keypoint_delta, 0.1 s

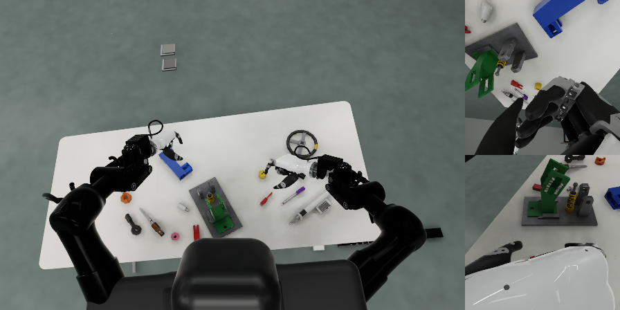R 118 1054 381, -71 58 -39, -48 0 88, 53, tips -36 109 224, -28 176 203, -40 120 159, -60 125 150, -80 130 142. L -201 1020 481, 61 79 -3, -7 9 99, 59, tips 36 107 226, 28 181 206, 41 123 159, 61 128 151, 82 135 145. Camera 1224, -1 91 41, 100 2 0

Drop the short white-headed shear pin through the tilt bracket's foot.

R500500500502500496498500504t500501500i500500500m500500500l500500500 L482560489507498495482509486t500500500i500499500
